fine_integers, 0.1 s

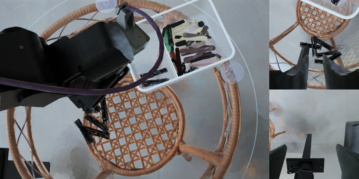R 275 -439 323, 50 0 -87, 2 -100 1, 87. L 148 99 87, 26 -22 -94, -71 -70 -3, 24. Camera 13 -29 700, 21 9 -97, 2 -100 -9
27542,-43880,32286,30292,290,8116,8700,14800,9895,8701,27615,-11586,4978,2408

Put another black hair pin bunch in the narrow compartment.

27548,-43879,32302,30288,285,8129,8700,14138,11290,5570,27913,-10740,5565,2472
